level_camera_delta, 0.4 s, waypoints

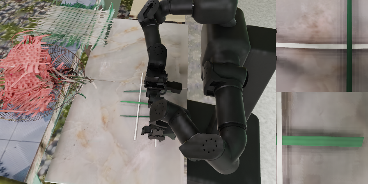R 68 1087 825, -8 100 1, -9 0 -100, 31. L 83 1085 621, 1 98 20, 100 1 -9, 31. Camera 1110, 0 77 64, 100 0 0

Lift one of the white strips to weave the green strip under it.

R502468510500500500506 L500466493500500500505
